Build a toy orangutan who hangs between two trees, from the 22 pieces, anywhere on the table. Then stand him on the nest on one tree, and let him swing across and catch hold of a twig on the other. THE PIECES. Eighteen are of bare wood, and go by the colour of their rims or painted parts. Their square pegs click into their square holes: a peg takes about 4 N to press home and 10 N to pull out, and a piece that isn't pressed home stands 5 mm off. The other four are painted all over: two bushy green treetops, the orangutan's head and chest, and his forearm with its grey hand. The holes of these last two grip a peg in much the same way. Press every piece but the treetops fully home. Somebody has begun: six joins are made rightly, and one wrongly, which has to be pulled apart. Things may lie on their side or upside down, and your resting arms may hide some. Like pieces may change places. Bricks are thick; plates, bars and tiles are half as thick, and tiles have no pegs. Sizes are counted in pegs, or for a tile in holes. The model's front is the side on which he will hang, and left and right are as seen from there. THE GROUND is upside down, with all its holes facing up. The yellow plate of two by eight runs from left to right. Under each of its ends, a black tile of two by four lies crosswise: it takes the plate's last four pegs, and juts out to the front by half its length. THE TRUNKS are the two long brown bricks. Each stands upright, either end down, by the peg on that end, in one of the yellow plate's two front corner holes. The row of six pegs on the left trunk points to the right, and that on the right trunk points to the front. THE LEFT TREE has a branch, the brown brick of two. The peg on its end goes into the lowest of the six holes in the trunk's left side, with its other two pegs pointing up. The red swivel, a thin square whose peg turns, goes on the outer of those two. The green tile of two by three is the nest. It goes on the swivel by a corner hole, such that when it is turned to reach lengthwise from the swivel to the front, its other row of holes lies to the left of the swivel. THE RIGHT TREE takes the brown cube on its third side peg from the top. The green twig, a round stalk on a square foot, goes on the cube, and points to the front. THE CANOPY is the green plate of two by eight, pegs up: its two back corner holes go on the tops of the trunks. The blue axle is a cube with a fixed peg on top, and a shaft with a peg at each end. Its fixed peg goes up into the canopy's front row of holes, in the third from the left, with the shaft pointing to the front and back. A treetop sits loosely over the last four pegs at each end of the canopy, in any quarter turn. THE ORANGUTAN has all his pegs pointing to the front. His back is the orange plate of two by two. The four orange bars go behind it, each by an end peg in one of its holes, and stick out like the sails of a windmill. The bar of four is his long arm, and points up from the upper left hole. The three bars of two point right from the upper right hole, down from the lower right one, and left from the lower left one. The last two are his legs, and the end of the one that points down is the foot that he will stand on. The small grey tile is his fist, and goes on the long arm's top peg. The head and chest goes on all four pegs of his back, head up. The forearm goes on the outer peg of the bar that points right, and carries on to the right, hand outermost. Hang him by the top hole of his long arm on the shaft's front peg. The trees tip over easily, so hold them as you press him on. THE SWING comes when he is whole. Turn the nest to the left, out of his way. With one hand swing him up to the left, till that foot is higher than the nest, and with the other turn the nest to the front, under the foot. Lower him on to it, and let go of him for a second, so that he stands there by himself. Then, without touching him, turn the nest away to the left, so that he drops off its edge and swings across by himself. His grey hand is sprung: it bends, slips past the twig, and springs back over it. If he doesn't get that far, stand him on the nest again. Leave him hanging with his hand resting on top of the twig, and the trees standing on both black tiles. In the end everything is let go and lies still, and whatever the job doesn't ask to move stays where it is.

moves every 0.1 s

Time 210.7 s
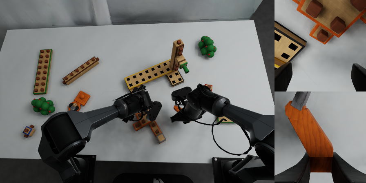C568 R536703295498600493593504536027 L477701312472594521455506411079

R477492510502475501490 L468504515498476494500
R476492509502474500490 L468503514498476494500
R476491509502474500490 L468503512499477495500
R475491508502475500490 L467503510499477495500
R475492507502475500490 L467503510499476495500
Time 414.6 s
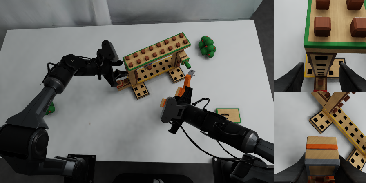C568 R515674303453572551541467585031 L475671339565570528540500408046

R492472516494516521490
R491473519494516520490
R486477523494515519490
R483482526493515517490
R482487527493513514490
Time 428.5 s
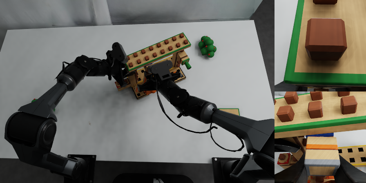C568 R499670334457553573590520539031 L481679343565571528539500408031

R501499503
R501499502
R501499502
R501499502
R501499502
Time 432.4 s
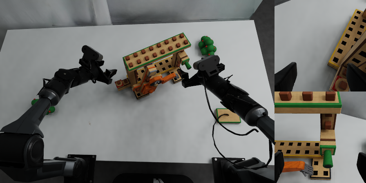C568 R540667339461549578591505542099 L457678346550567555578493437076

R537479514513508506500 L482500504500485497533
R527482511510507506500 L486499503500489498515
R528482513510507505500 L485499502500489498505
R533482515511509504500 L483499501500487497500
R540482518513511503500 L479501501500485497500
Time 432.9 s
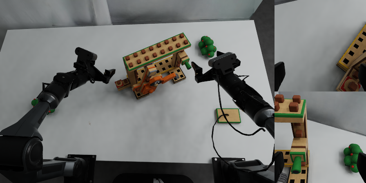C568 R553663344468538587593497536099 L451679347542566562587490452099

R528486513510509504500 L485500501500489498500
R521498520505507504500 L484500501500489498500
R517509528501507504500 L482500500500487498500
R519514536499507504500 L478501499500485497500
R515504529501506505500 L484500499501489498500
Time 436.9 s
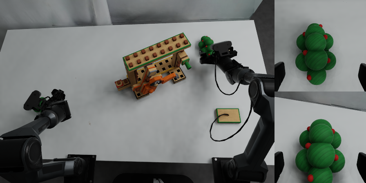C568 R573705380482550585598500521099 L385699313439571535545495589099

L489509501497495502500
L490506503498497502500
L491505503498498502500
L491504503498498502500
L492505503498498503500
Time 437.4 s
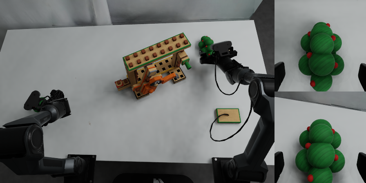C568 R573705380482550585598500521099 L382703313437572529540498592099

L492504503498498503500
L494502502
L495499503
L497498503
L497498503
L497498502
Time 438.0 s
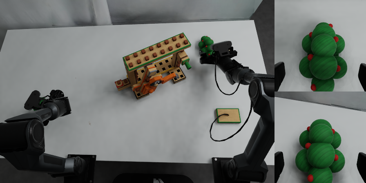C568 R573705380482550585598500521099 L381704313436572527538500592099

L497498502
L498498502
L499499502
hold
hold
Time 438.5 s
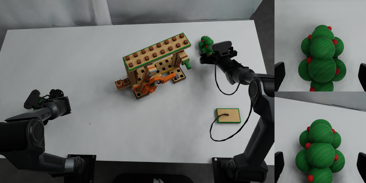C568 R573705380482550585598500521099 L380704313435571527539501592099

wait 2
L494507502
L489512504
L488514506
L493510506
L495509505
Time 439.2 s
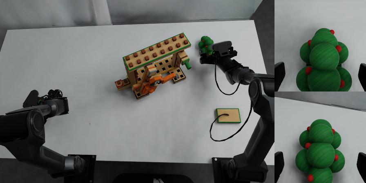C568 R573705380482550585598500521099 L376707314434570526538502592099

L496508504
L496509504
L496508504
L496508504
L496508503
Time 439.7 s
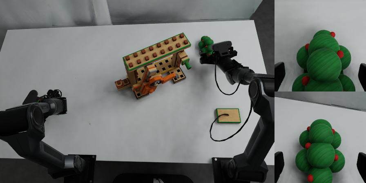C568 R573705380482550585598500521099 L373710316434570526538501592099

L497508503
L499506502
L501503502
L502502501
L502502501
L502502500
L502502500
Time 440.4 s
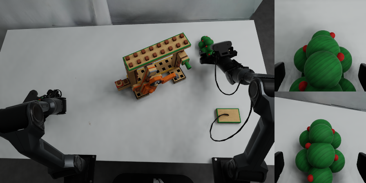C568 R573705380482550585598500521099 L373711316434570527539501592099

L501502500
hold
hold
hold
L500500500501500500460
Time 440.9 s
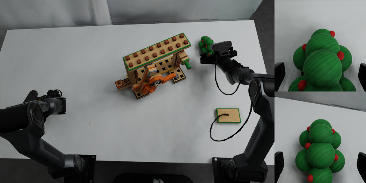C568 R573705380482550585598500521099 L373712316435571527539501592092

L500500500501500500460
L501500500500500500460
L501500499500500500460
L501500499500500500460
L500500499500500500460
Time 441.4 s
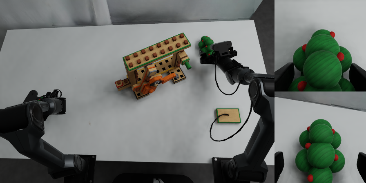C568 R573705380482550585598500521099 L373712317435571528539500592073

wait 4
L500487502500501499490
L500474504500502498490
L497468518502509496490
L493467532505515495490
L494476530505513496490
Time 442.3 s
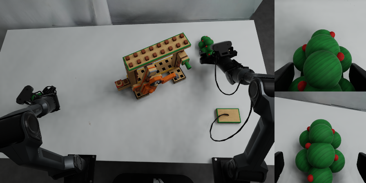C568 R573705380482550585598500521099 L373705321443575534547496588073

L495477532505516497490
L494477534506518497490
L498472541508522498490
L503468545509523500490
L504472535508518502490
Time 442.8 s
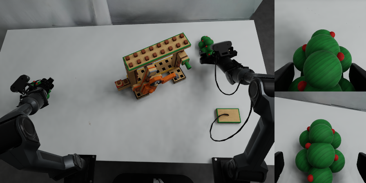C568 R573705380482550585598500521099 L374700334458575551567487573073

L511472534508516502490
L516472534508514502490
L520470538509515501490
L525468539509516501490
L529467538509517501490
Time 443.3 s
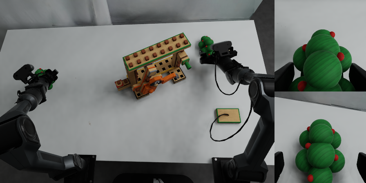C568 R573705380482550585598500521099 L381694345471572563580482557073

L530467537509517501490
L520472527507512501490
L522472525507512502490
L526470526507513502490
L532466530508516502490
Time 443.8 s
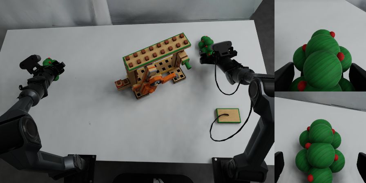C568 R573705380482550585598500521099 L391688354483568571588478542073

L536464530509518502490
L537464528508518502490
L537464526508517502490
L538464523508517501490
L540463521508517501490
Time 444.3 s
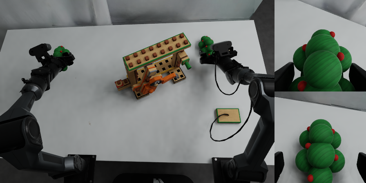C568 R573705380482550585598500521099 L406681363501564577595476519073

L540464519508517501490
L541463517508518502490
L541463515507518502490
L540463513507517502490
L542464510507517502490
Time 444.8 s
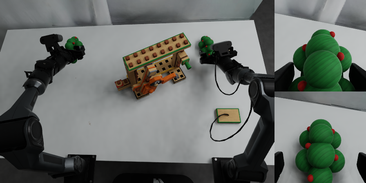C568 R573705380482550585598500521099 L422673368519561577597476495073

L543464508507517502490
L541464507507517502490
L542464504507518502490
L542464501506518502490
L540465500506517502490
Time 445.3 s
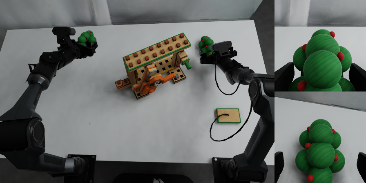C568 R573705380482550585598500521099 L439666368536559572593478472073

L541465497506517503490
L542465495506517503490
L539466494506516502490
L539466492506517502490
L540465489506517503490
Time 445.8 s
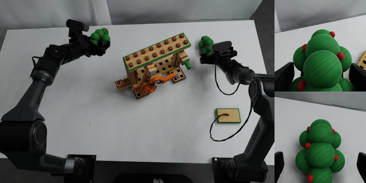C568 R573705380482550585598500521099 L454660365550559563585481451073

L537467489505516503490
L537467486505517503490
L537467483505517504490
L533470484505515503490
L533469481505516504490
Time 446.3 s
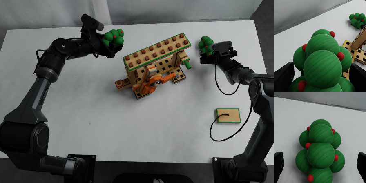C568 R573705380482550585598500521099 L468654359559562551572487432073

L534468479505517504490
L525472484505513503490
L524473483505512503490
L523473482505513503490
L525472478505515504490
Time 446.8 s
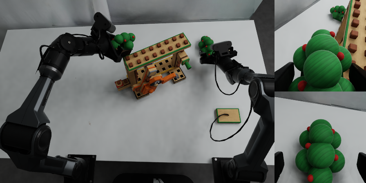C568 R573705380482550585598500521099 L478649352564566539559492419073

L525473477505514505490
L521475479505513504490
L515477484505509502490
L511483488505507501490
L510487490505506501490
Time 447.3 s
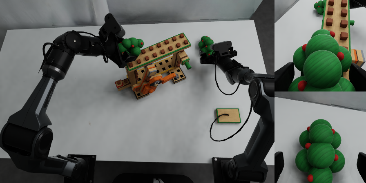C568 R573705380482550585598500521099 L484647345564570531547495412073

L509490491505505500490
L508491492504505500490
L508492492504505500490
L508492493504504500490
L507493492504504500490
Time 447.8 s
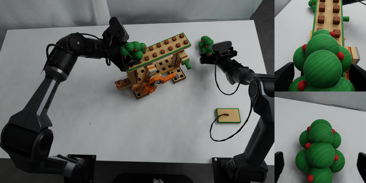C568 R573705380482550585598500521099 L486649342564572528543497410073

L506492493504504500490
L505490496504503499490
L504490497504502499490
L504490497504502499490
L503489497504502499490
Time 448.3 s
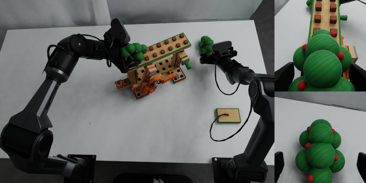C568 R573705380482550585598500521099 L486649341564572527541498409073

L503489498503502499490
L503489498503501499490
L503490498503501499490
L502491499503501499490
L501493501
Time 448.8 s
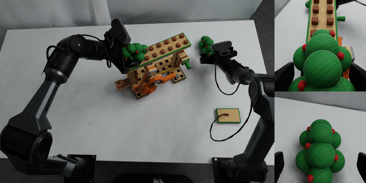C568 R573705380482550585598500521099 L487648340564572528540500408073

L501496502
L501497502
L501498501
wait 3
L500501501
L499504501500500498490
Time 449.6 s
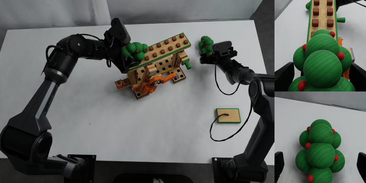C568 R573705380482550585598500521099 L487647340565571528539501408073

L499504501
L498504500
L497504500
L496503500
L496504501
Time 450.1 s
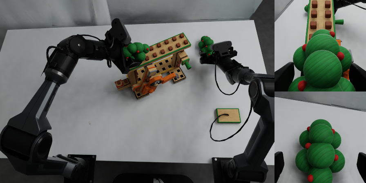C568 R573705380482550585598500521099 L488647340566570528538501408073

L496504501
L497503501
L499502500
hold
hold
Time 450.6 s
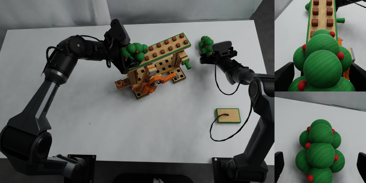C568 R573705380482550585598500521099 L487648340566570528539500408073

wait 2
L499502500
L499504499
L499505499
L499504500
L500503501
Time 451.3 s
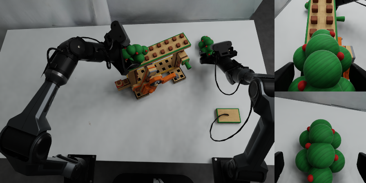C568 R573705380482550585598500521099 L487649340566570528539500408073

L500503501
L500504501
L500504501
L501503501
L501503501
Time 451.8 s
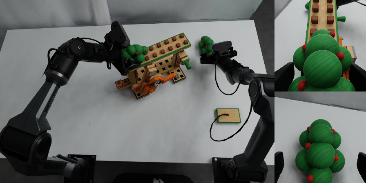C568 R573705380482550585598500521099 L487650340566570528539500408073

L501503501
L502504501
L501506501
L501508500
L500508500
L501508500
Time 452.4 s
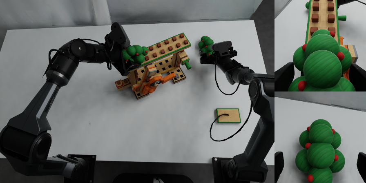C568 R573705380482550585598500521099 L487651340566570529540500408073

L501506500
L501504500
L501503500
L501503500
L501503500
L500503500
L500503500
L500503500
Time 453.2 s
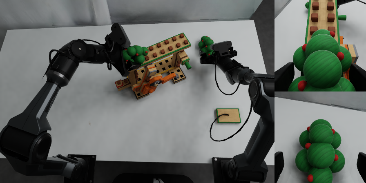C568 R573705380482550585598500521099 L487652340566569529539501408073

L500502500
L500502500
L500502500
L500502500
L500502500
L500502500
hold
R498505507 L501502500499500501522
R496510513 L500502500499500501522
R495512515 L500501500500500500517
